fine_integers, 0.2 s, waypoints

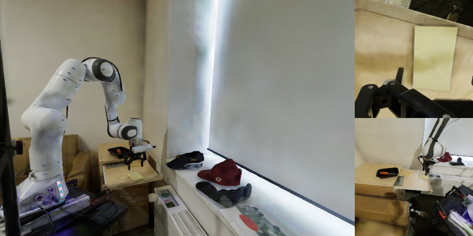R 504 -48 63, 0 1 -100, -92 40 0, 91. Camera -380 -821 555, 88 46 -12, 46 -89 2
50387,-4780,6342,-17178,26254,69,9140

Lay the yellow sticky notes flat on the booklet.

50319,-4623,2075,-17077,26411,-10,9125
